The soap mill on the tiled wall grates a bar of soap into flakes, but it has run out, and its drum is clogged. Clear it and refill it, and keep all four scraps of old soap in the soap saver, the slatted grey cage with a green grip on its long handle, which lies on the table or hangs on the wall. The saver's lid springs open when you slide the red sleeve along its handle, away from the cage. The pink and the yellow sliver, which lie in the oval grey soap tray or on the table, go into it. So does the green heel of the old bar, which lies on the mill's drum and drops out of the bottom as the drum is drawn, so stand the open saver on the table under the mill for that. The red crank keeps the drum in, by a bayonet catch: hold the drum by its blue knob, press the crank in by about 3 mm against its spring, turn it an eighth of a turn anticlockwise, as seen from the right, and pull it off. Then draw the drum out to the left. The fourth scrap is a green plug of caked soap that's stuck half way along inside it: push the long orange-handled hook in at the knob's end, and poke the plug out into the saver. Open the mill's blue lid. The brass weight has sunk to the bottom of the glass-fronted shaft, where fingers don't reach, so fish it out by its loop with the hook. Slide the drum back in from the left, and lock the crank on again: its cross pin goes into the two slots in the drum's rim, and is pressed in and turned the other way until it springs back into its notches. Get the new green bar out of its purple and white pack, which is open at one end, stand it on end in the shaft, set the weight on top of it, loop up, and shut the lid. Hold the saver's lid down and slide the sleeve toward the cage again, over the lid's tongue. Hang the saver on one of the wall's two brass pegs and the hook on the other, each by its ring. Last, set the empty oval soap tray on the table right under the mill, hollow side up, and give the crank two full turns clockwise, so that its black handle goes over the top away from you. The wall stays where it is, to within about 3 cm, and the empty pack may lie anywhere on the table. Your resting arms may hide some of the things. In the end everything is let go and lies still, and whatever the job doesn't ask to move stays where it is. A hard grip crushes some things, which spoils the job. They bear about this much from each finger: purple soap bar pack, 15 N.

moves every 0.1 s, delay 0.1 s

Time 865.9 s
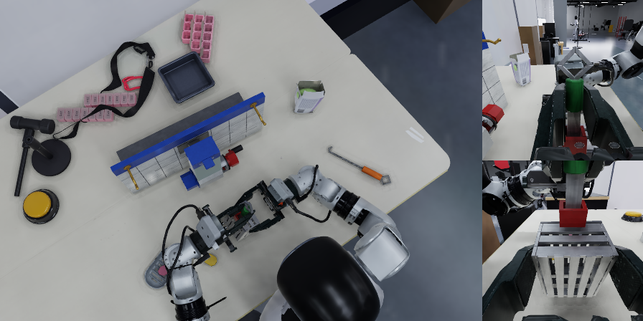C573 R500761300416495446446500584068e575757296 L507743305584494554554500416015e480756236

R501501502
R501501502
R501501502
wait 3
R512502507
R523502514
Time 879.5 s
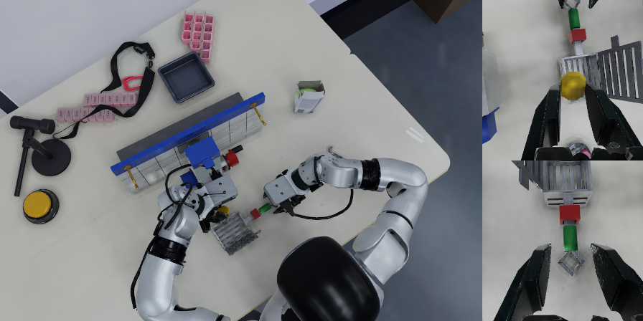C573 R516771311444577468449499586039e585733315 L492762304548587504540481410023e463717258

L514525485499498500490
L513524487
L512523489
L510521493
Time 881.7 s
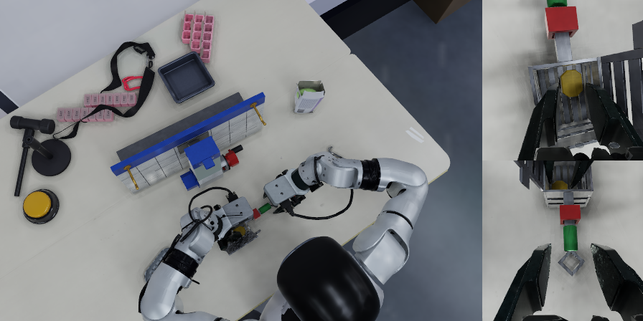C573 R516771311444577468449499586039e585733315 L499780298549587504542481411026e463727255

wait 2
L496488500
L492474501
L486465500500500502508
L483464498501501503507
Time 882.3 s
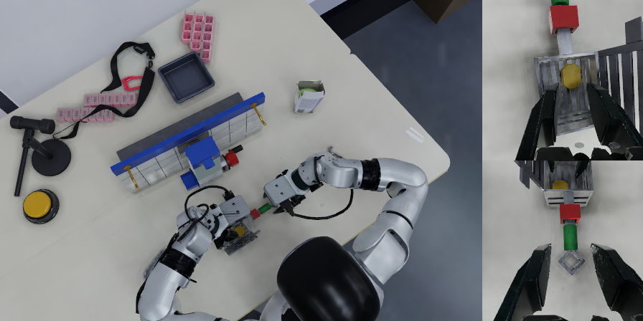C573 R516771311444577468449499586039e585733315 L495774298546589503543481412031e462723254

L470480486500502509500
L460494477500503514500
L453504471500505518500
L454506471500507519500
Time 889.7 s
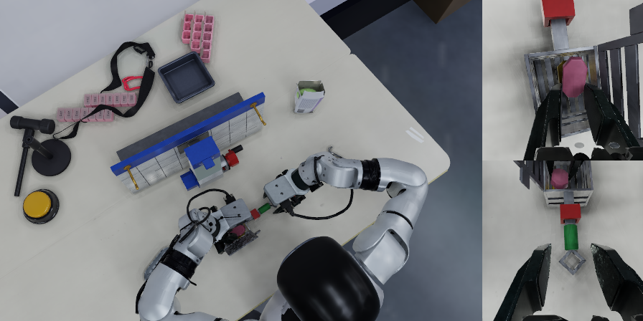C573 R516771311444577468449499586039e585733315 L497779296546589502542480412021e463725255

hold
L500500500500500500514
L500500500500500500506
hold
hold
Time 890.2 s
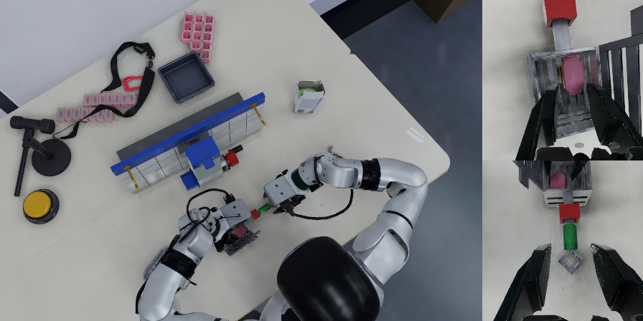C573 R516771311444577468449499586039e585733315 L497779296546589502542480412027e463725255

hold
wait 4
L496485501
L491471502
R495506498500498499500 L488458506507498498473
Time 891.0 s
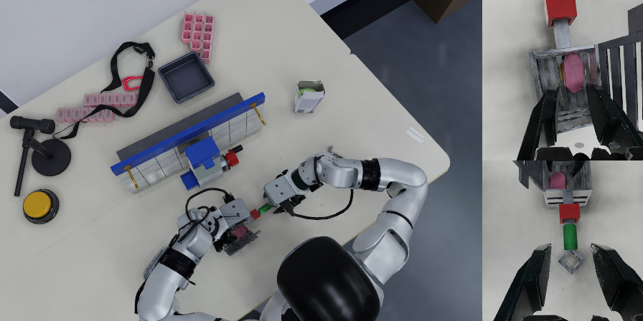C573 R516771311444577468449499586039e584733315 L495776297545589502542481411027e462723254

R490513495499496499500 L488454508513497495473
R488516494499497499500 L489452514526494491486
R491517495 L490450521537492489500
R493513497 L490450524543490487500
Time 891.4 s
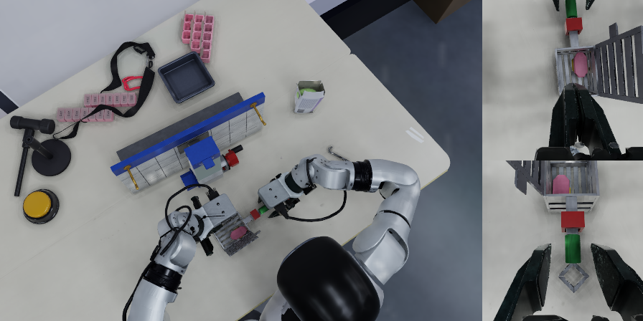C573 R512776308446576464446502584039e581736316 L488760301549582528550500414000e459718243

R494509498 L492445527547491487500
R496505499 L489443527547490488500
R498502500 L489440526548490488500
L488438525548490488500
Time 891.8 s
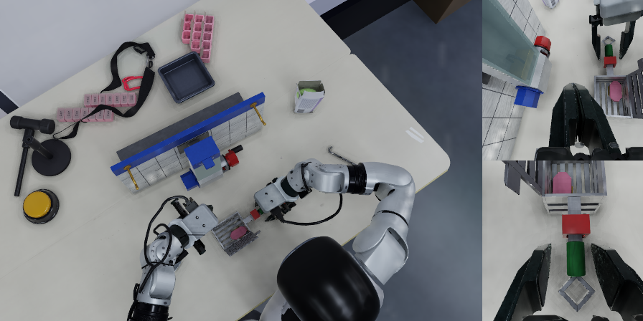C573 R511778307446576464446502584039e579738315 L484744309552548571564533430000e460722230

L484440523547489488500e506529493
R499500501501499500461 L488458515532492493500e504523499
R499500501501499500461 L491478506516495498500
R499500501501500500475 L495491501505498501500
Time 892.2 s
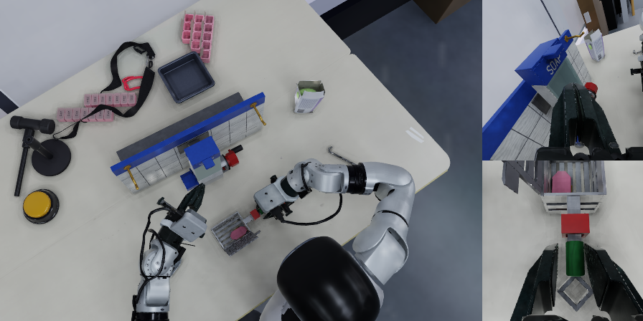C573 R511778308447577464446501584020e579738315 L481730315548511587574548453000e461728228

R500500500500500500486 L497497500
R500500499500500500486 L498499500
R500500499500500500486
hold
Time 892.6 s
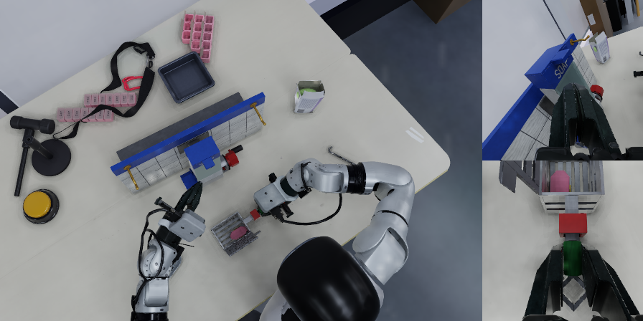C573 R511778308447577465445501584015e579738316 L480728315547509588574549455000e461728228

hold
hold
hold
R498495506500506500490 L505500509
R495491513500513500490 L510500518500499500500
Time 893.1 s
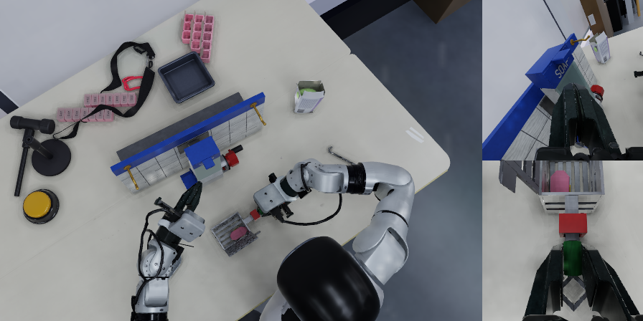C573 R511778308446577465446500584015e579738315 L480728316547508588575550456000e461728229

R491491525500526500490 L514501524
R488493530499534501490 L513503524498498501500
R488496533499531501490 L507495518498498503500
R489498532499523500490 L501489512498498505500
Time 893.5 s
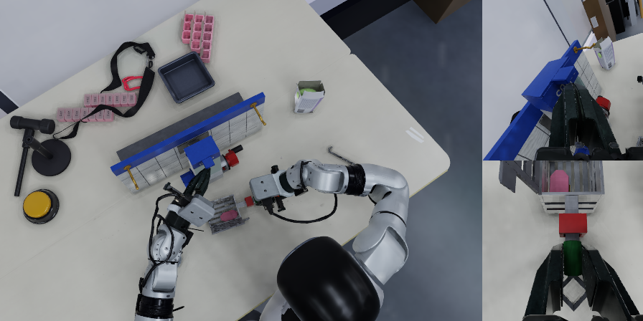C573 R507776316438577483473500596015e577741315 L484726323546508588575550457000e461729235

R490500530500513499490 L496484511498498507500
R489499526500507500490 L494484512498499508500
R489499523 L491487516497498508500
R488500520 L490491518497498508500
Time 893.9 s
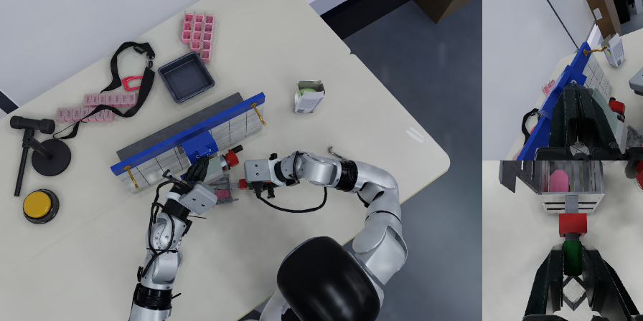C573 R504776326438578492489501599015e572742316 L483719328543513589571557458000e460725242

R491503516 L489495520497498508500
R494506510 L487498521497498509500
R496504505 L486502521497498509500
R498501503 L487504522497498509500
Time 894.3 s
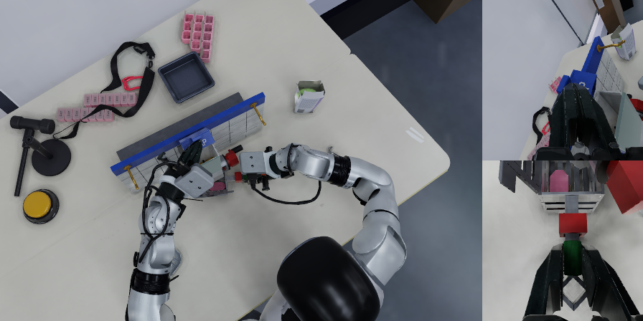C573 R501778330437577492489501599015e570741317 L479717335540519590566562457000e460722249

R500500502 L487508521498498509500
R500499502 L487510521498499509500
R500499502 L491507513498499507500
R500500502 L495506506498499504500
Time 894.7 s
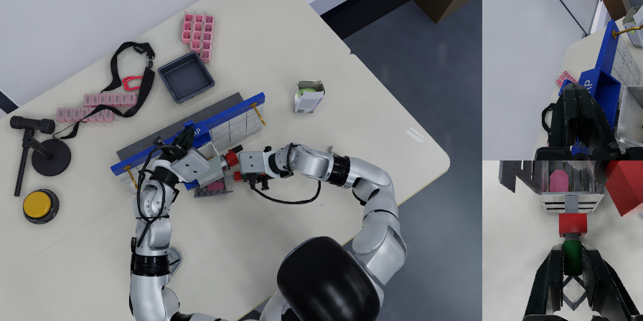C573 R501778330437577492489501599015e570741316 L476719342538522590561567458000e462721254

L498505501498499502500
L498504501
L499504501
L498505501
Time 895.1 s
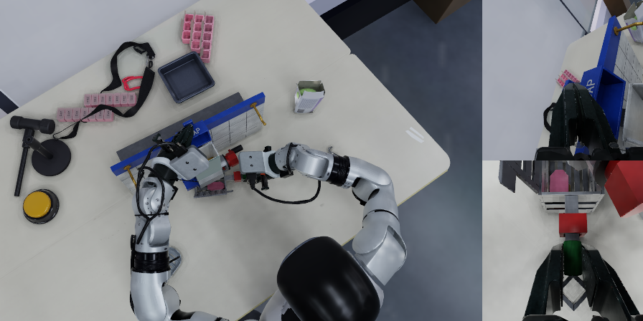C573 R501778330437577492489501599015e569741317 L476719342538523590559568457000e462721255

L499504501
L499503501
L500503501
L500503500
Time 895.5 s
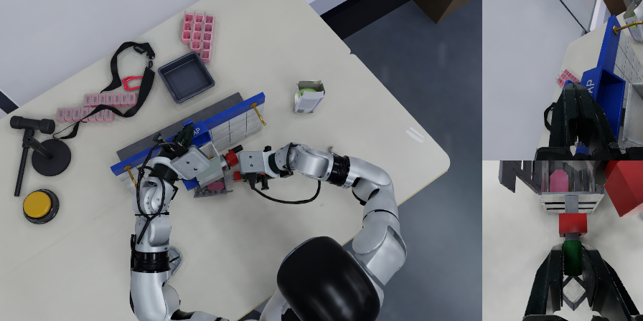C573 R501778330437577492489501599015e569741317 L476719342537524590559569457000e461721252

L500503500
L500503501
L498503501
L499503501
L500503500
L500503500
L500503500
L498503501
R500500500500500500524 L492501482500499501540
R500500500500500500524 L486497463500500502540
R500500500500500500519 L491515448504500510540
L500531447509500517521
R510488496 L509525449519502524507
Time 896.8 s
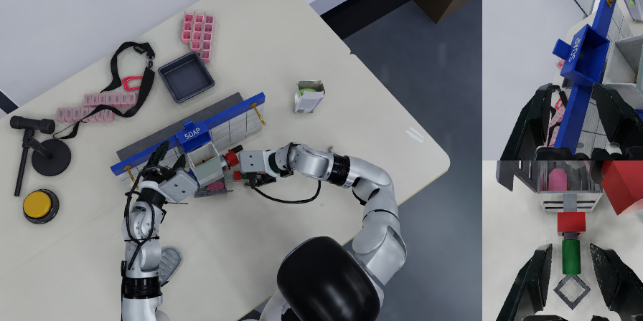C573 R501778330437577493489500599037e570741317 L467726329529528592557572460045e459721241

R521477492 L513518452522503528500
R515469495513492506510 L511525457522502528500
R501468498525485511510 L512531462522502529500
R488471505536480515506 L509539486520502526500
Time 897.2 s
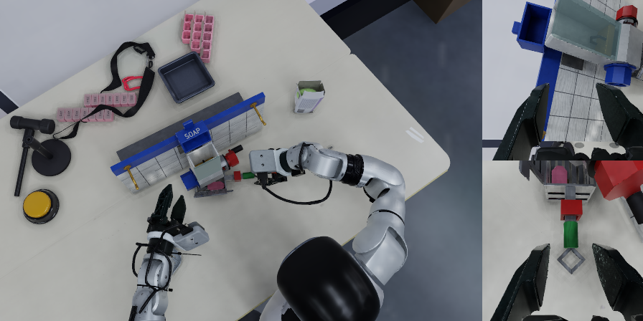C573 R507770331434575500484486598046e576738317 L467741310517515597528594481048e462726224

R481475508539478516500 L506548506516502523500
R479478509541478516500 L502554524511501519500
R480479510541478516500 L497558528507499517500
R487487505527485511500 L497539518503500511500e511528526
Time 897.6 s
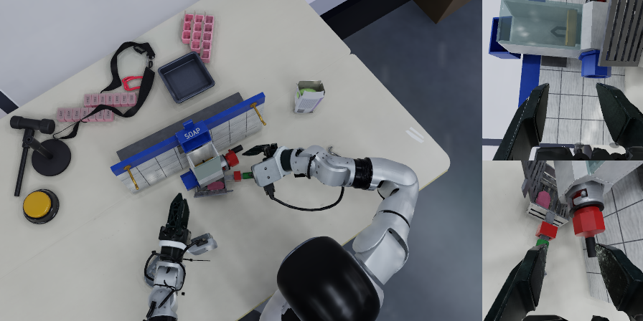C573 R501762335420558515469439573047e581736316 L468757317515500599505600499048e465738227

R494494501513492505500 L500521505500501505500
R499499499503498501500 L500503498
L502497499
L503497500
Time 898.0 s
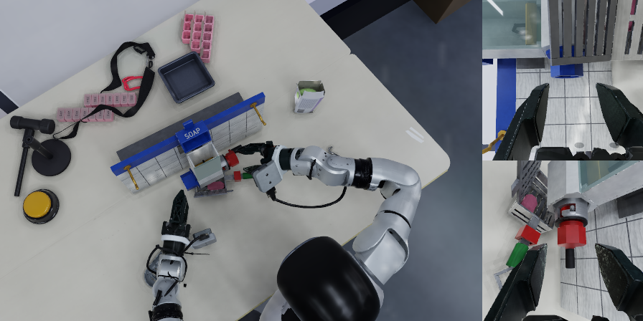C573 R499760335417553515467430564047e582735315 L467764318514502599499600498048e467743232

L503496500
L503497500
L502498500
hold
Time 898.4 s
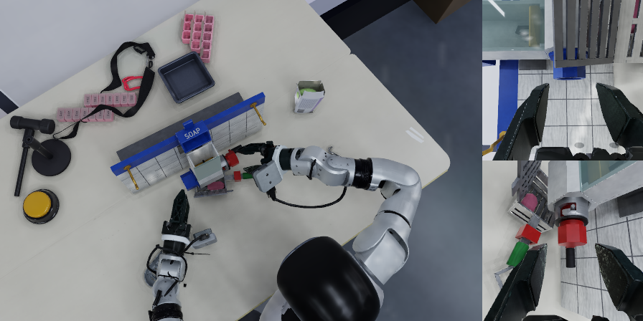C573 R499760335417553515467430564047e582735315 L468763318516501599500600499048e467743232

hold
hold
hold
R492504502 L501500509
R485509505 L501499519
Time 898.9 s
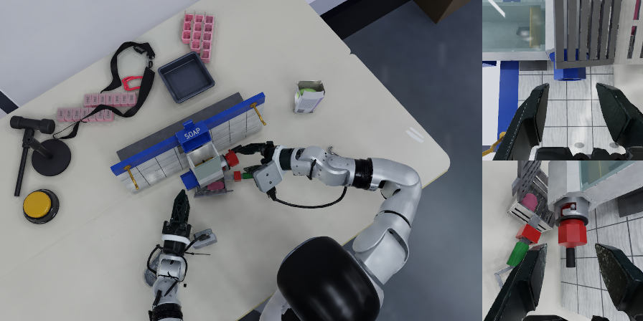C573 R499760335416553515468430564047e581736316 L468763319516501599500600499048e468743233

R482512507 L502500523
R484513506501499499500 L502504521
R487511503 L503505516
R491509503 L501504512
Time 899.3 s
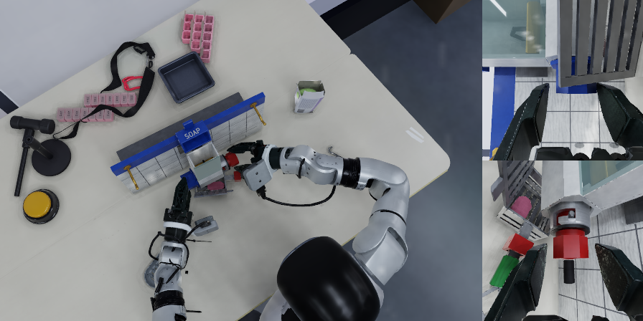C573 R493764337416553515467430563047e576738316 L469762327515500599501600500048e468744239

R495505501 L501503506
R497502500 L502502503
R498500500 L502501501
R498499500 L503500501
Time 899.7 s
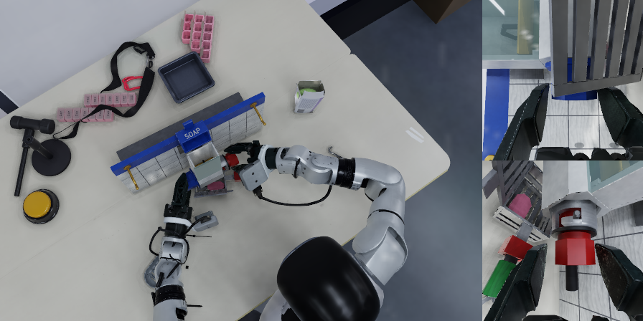C573 R492765338417553515467430563047e574739317 L469762328515501599501600499048e469745241

R498499499500500500460 L503500502500502500460
R498499499500500500460 L503500502500502500460
R499500500499500500467 L502501501500501500464
R499500499499500500469 L502501501500500500463
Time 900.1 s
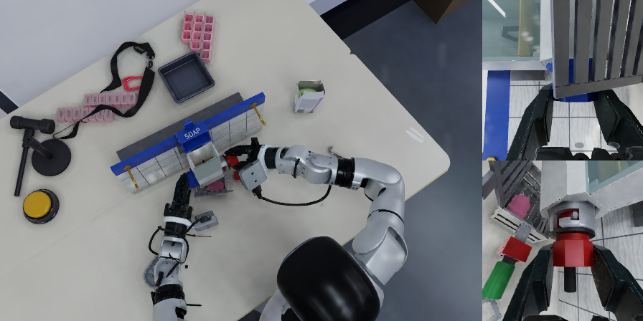C573 R492765338417553515467430563032e574739317 L469762328516500599500600500037e469744241

R499500499499500500469 L502501500500500500463
R499500499500500500469 L502501500
L502501501
hold
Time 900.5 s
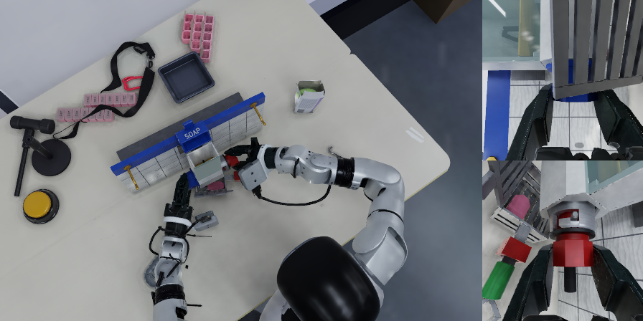C573 R492765338417553515467430563032e574739317 L469762328516500599500600500037e469745241

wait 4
R497498495499498502490 L505500501500502499490
R493495490499496503490 L510500502500503499490
R490493485498494504490 L514499503500504499490
R488491482498493505490 L517499504500505498490
R489491483499493505490 L516499503500505498490
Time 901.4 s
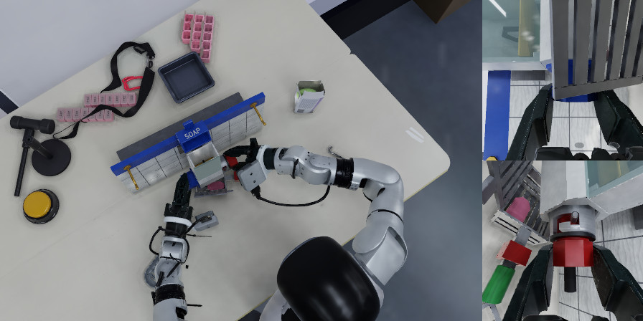C573 R491765337416553515467430563032e574739317 L469762328515500599500600500037e469745241

R490491484499493504490 L515499503500505498490
R490492484499493504490 L515499503500505498490
R490492484499493504490 L515499503500505498490
R490491485504494507490 L515499503496505496490
R489491485508494510490 L515500503492505494490
R489490485511493512490 L515501503488505492490
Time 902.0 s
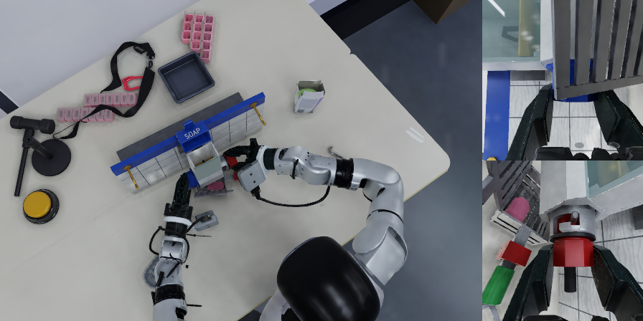C573 R491765337416551517469428562032e574740316 L469762328515502599501600498037e468744241

R490490484512493512490 L516501503488506491490
R490490484512494512490 L516501503487505491490
R490490485512494512490 L516501503487505491490
R490490485512494512490 L516501503487505491490
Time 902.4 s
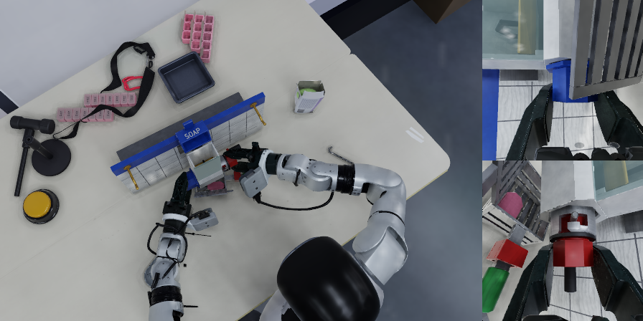C573 R491765337412541524475417550032e576742315 L469763328517515597508598483037e467742240

R490491485512493512490 L516501502488505491490
R490490484513493512490 L515501502488504491490
R490490484513494511490 L515501502488504491490
R490491484508494509490 L515501502492504493490
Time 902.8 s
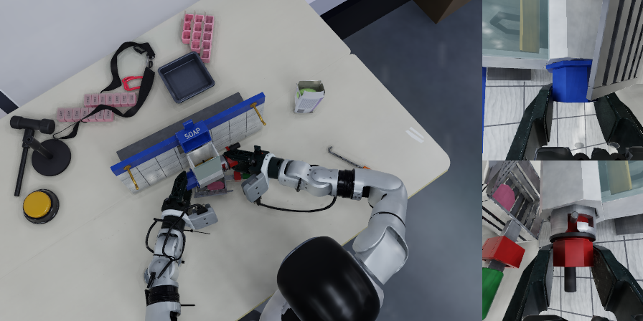C573 R491764338409528530483408534032e576743313 L469764328518530594516593467037e465740240

R490492484503493506490 L515500503496504495490
R490492484500493505490 L515499503499504496490
R490492483499493504490 L515499503500504497490
R494495488500495503490 L511500502500503498490
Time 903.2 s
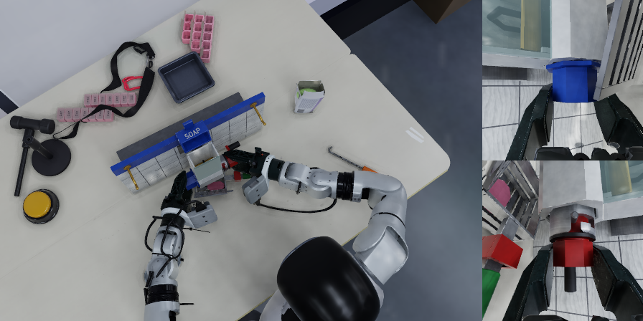C573 R491764338408525531485406531032e576744312 L469764328519532593518592464037e465739240

R497497493500496501490 L507500501500502498490
R501499498501498500490 L503501500499501499490
R504501502501500499490 L499501499499500499490
R507501503
R510501505
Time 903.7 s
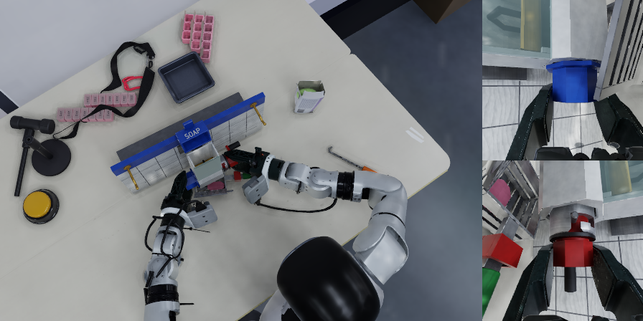C573 R491764338408525531485406531032e577744312 L469764328519533593518592464037e465739240

R513501507
R515501509
R517501511
R519501513
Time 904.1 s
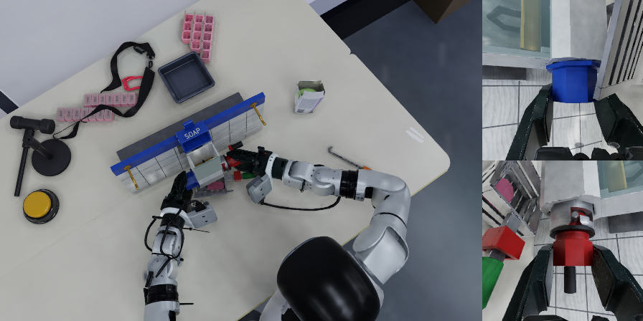C573 R493764338407524528485406530032e578743312 L469764328519533592519591464037e465739240

R516502512501503499490
R506500503
R503500503
R503500503
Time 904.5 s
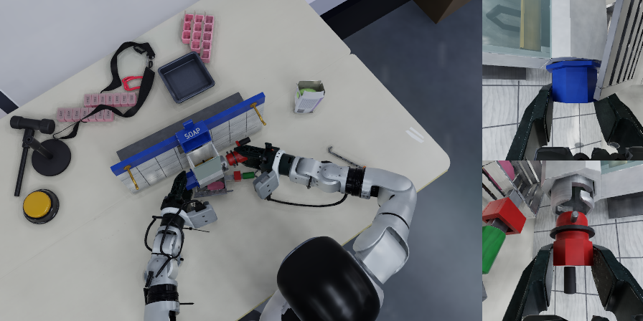C573 R496764341408525530484406529032e581741312 L469764328519533592519591463037e465739240

R503501503
R503500502
R502500502
hold
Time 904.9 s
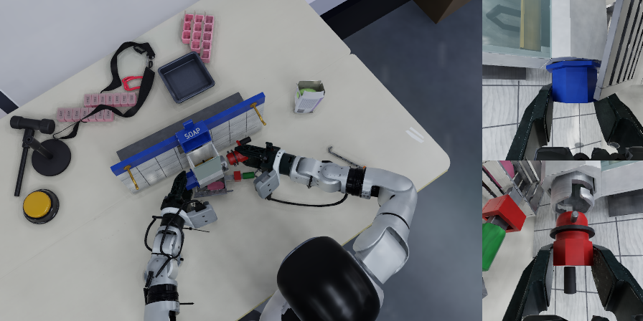C573 R497764341408525531485406530032e581741312 L469764328519533592519591463037e465739240

hold
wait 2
R513495493 L497500498
R526490485499500500490 L493500497
R532488487485504503490 L489500494
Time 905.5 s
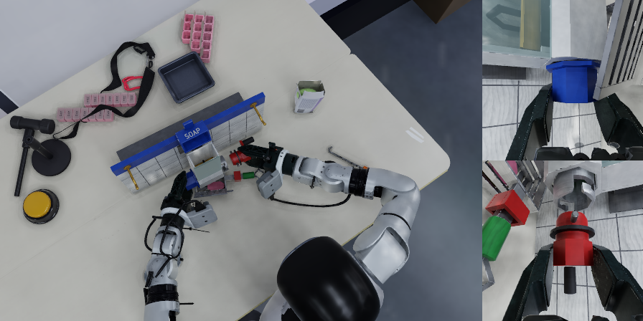C573 R502764340409527532483406531032e585739311 L469764328520532592520591464037e465739240

R529490492471508506490 L485500492
R525495501460512508490 L481500491
R522499505457513508490 L478501490
R519500508456513509490 L477501489
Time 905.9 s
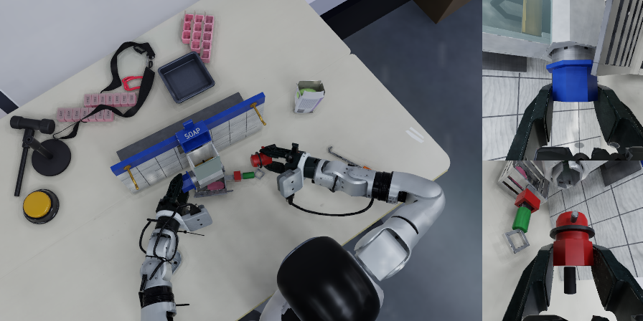C573 R513763339411534532495426567032e594734307 L466764326522532592520591464037e464738239

R520503508456513508490 L476501489499498502490
R521504510455514507490 L475501489499497502490
R522505510455514507490 L476501489499497502490
R523506510455514506490 L475501488499498502490
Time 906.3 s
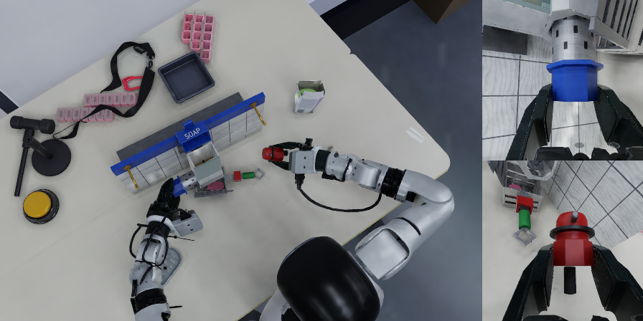C573 R520765342413542526514470594032e597732305 L461764323522531592520591464037e464737239

R524507510455514507490 L474500488499498502490
R524506510454514507490 L474500488498498502490
R524507510454514506490 L475501488498497502490
R524507509454514506490 L475501488499497502490
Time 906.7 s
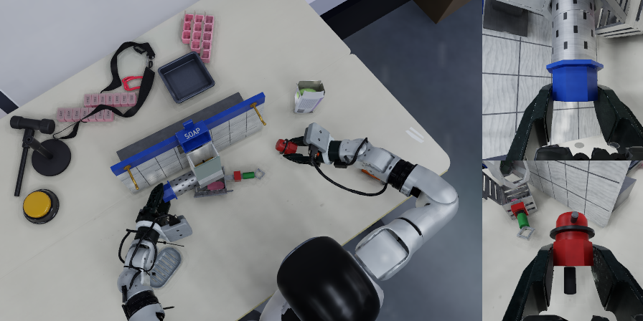C573 R527767345413546518529517594032e597730306 L456764321522532592520591464037e463736239

R524506509454514506490 L475501488499497502490
R521514507462512505490 L480501491499498503490
R517522505470509504490 L486499495500498502490
R512527501482505501490 L491492500502498502490
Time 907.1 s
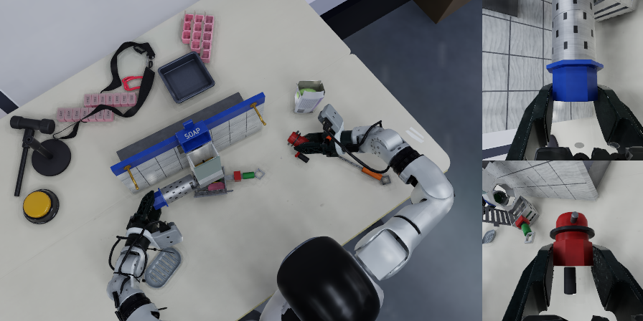C573 R534771348411545508539563567032e595730309 L451767317522535591520590460037e463735240

R508524500491503500490 L491490501503497502490
R506516498497500498490 L491491502503497502490
R503508499 L490491501503497501490
R502502500 L491492501502497501490
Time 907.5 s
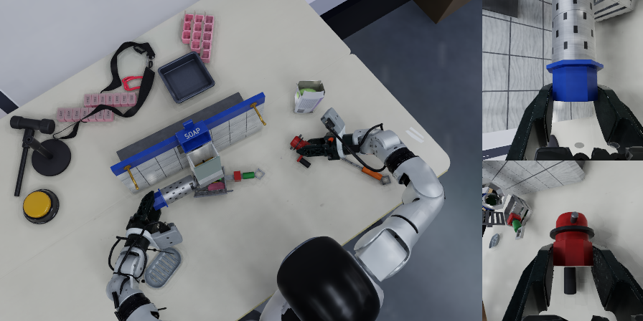C573 R536777348411546507540569561032e592733309 L450766317521535591519590461037e463735240

R502501500 L496494501
R502501500 L498496501
R502501500
R502501500
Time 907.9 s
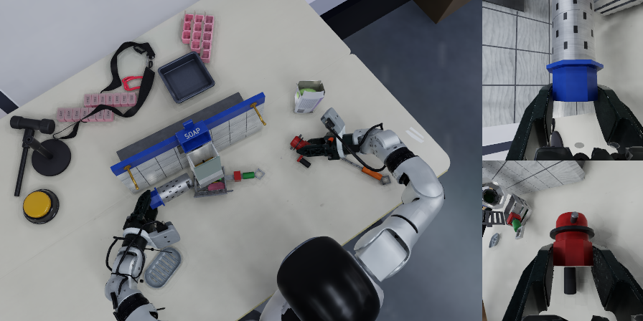C573 R536777348411546506540569561032e592733309 L449765317519534592519591463037e462734240

hold
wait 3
R500500500500501500514
R500500500500500500514
R500500500500500500512
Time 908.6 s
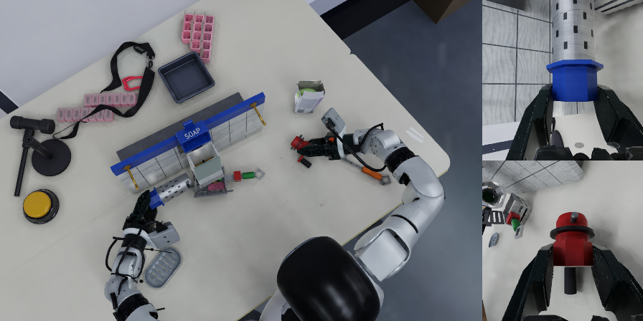C573 R536777348412546506540568561038e592733309 L449765317519534592519591463037e462734240

hold
hold
hold
hold
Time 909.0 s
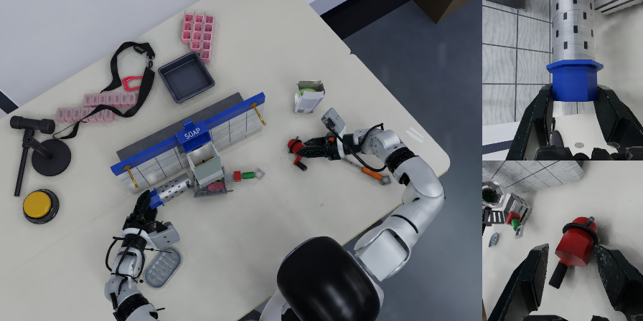C573 R536777348411546506540569561044e593732309 L449765317519534592519591463037e462734240

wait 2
R513494499
R526487498501500499500
R509481490511490494496
R479475482519480492500
